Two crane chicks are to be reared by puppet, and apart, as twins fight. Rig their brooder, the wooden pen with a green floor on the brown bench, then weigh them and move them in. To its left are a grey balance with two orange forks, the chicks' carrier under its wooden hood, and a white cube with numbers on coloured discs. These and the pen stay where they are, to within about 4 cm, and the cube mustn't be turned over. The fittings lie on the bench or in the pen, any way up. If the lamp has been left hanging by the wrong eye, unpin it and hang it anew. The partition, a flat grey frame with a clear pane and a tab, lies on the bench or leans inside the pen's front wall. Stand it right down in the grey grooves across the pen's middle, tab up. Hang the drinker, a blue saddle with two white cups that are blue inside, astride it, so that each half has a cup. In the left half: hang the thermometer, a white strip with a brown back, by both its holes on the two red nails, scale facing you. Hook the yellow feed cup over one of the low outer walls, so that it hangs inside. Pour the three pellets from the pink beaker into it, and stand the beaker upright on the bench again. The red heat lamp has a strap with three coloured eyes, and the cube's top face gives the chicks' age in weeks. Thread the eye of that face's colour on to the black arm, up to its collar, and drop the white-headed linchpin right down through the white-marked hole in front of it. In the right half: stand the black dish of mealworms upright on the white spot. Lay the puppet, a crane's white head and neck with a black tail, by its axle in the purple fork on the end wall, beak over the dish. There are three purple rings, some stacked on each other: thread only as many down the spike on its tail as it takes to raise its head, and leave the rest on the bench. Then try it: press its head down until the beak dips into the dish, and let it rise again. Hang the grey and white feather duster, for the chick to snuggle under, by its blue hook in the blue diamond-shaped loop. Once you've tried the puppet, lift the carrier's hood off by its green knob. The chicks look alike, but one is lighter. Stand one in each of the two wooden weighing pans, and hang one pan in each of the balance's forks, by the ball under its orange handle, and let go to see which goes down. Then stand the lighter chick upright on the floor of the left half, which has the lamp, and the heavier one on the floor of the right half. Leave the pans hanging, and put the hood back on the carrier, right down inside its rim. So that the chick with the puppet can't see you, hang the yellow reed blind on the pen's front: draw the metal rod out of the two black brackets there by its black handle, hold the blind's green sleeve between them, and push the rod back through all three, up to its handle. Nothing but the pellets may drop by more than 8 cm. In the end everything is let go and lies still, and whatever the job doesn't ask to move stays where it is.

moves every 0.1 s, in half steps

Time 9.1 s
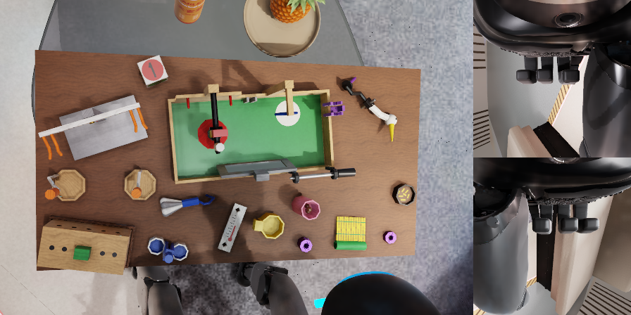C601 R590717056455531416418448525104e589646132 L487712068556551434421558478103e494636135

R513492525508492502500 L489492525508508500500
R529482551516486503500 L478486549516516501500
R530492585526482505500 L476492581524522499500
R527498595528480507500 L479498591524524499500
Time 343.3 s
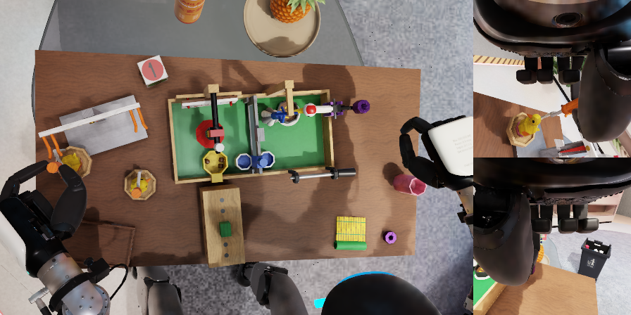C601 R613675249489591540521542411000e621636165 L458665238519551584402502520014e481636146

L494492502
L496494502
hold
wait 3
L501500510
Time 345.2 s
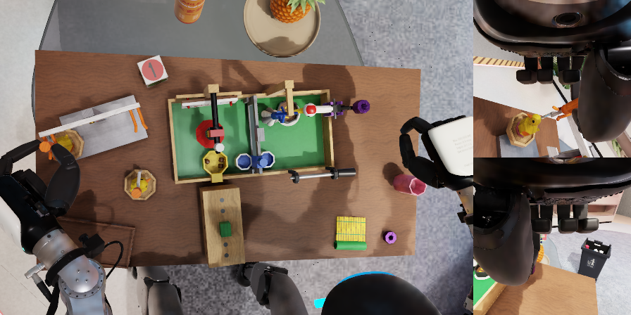C601 R613675249489591540521542411000e621636165 L456668246516551585402500519015e479639154

L502520500
L502514500
L502510500
L502506498
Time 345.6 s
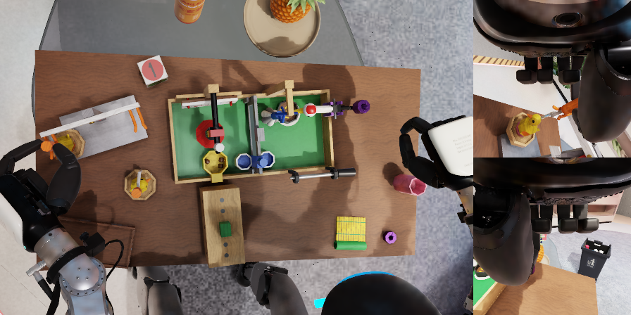C601 R613675249489591540521542411000e621636165 L456669246517551585402500519015e480639154

L502506498
L502506498
L502506498
L502504500
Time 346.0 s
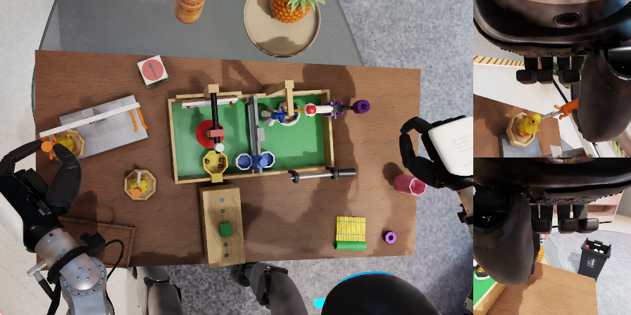C601 R613675249489591540521542411000e621636165 L456669246516551585402500519015e480639154

hold
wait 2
L502502500500500498526
L500502500500500498526
L500500500500500500513
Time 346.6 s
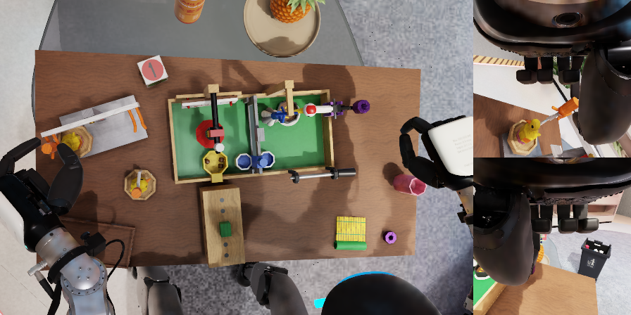C601 R613675249489591540521542411000e621636165 L456670246516551585402500519026e480639154

L500500500500500500505
hold
hold
hold
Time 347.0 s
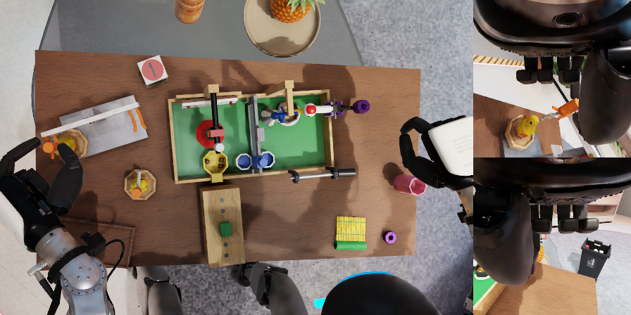C601 R613675249489591540521542411000e621636165 L456670246516551584402500519027e480639154

hold
hold
L502480500
L502460500
L500446500
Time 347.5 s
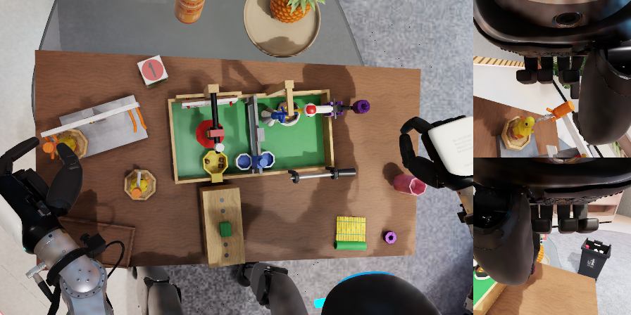C601 R613675249489591540521542411000e621636165 L456666246516551585402500519027e479638154

L500444498
L519458479494514500500
L540472460486528503500
L556486451484538503500
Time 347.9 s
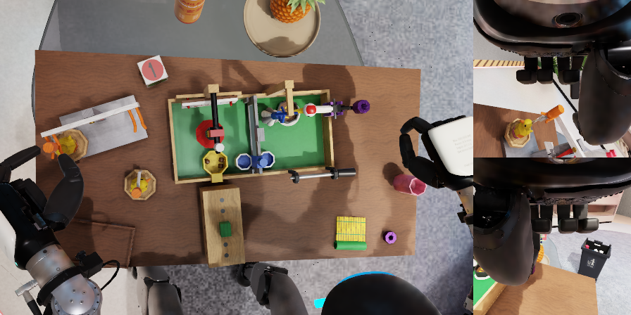C601 R613675249489591540521542411000e621636165 L460659241524556580404500529027e476633150

L560496451484540503500
L562504453488540503496
L558508453490540506500
L537504472496528506500
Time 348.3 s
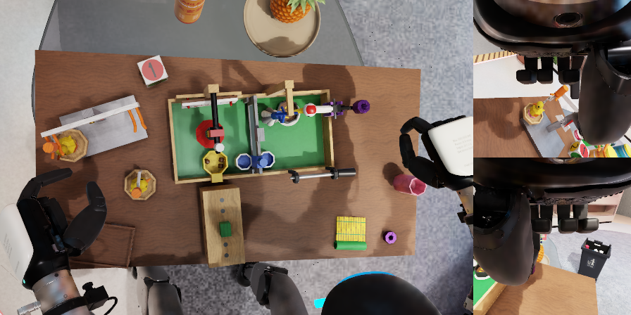C601 R613675249489591540521542411000e621636165 L470661232540563567414501551027e476624141

L539516472496528504500
L542528462494530504500
L532530462492524504500
L530530468492522504500e501472486
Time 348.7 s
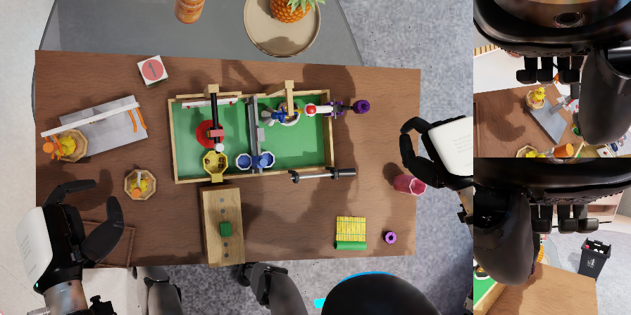C601 R613675249489591540521542411000e621636165 L477664227548566557424500564027e477619136

L529532471492520504500e498476492
L526534469492520504500
L519528475496516504500
L517528483496510502500
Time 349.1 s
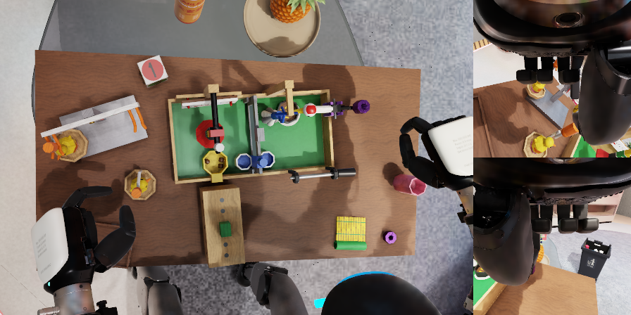C601 R613675249489591540521542411000e621636165 L483669223553569550432500573027e477617136

L514526491496506502500
L508524496
L504522496496500500500
L504522494494500500500
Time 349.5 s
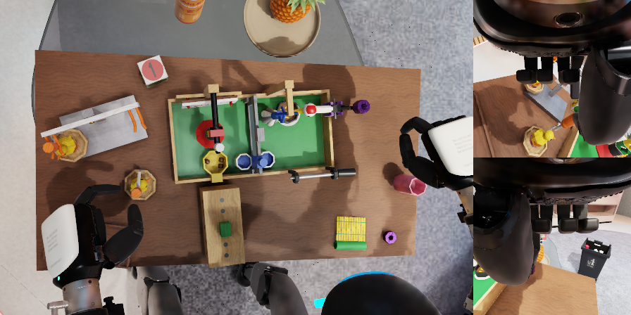C601 R613675249489591540521542411000e621636165 L485672223554569548434500575027e477618136

L504522494
L504522494496500502500
L500518494
L498512494
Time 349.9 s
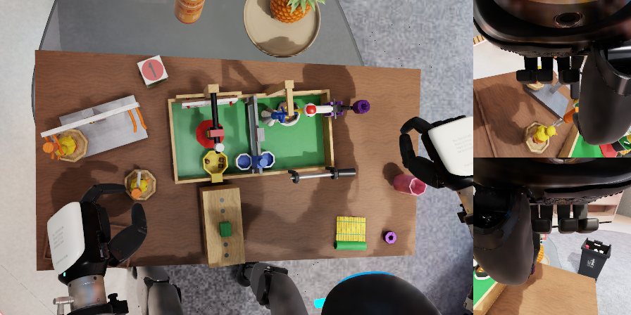C601 R613675249489591540521542411000e621636165 L487674223554570546435500576027e476619137

L496506494
L496506494
L496504496
L496506496
L496504496
L498504496
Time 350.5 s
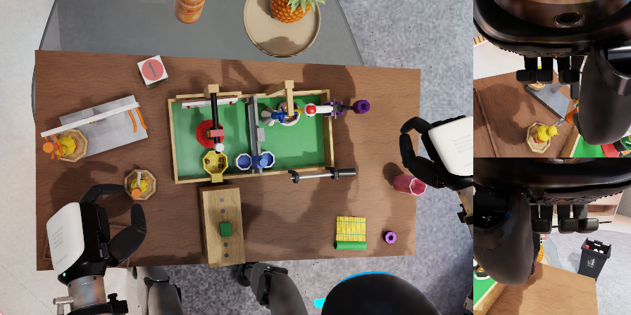C601 R613675249489591540521542411000e621636165 L486675223554571546435500576027e476619137

hold
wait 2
L504508502
L510514505
L510516507
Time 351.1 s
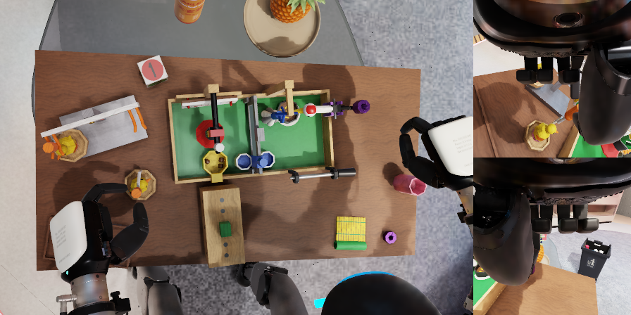C601 R613675249489591540521542411000e621636165 L488676223554570546434501575027e476620138

L506512506
L504510506
L506510506
L506512508
